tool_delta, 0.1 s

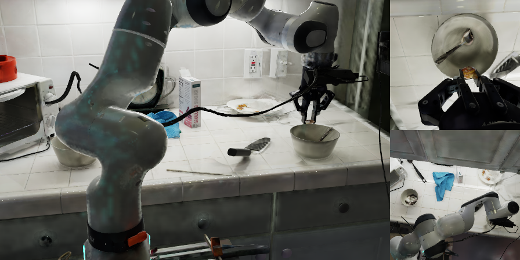R 344 477 1311, -2 100 7, -99 -1 -15, 27. Camera 572, 0 36 93, 100 1 0

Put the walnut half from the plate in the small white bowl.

R518511494498500498501
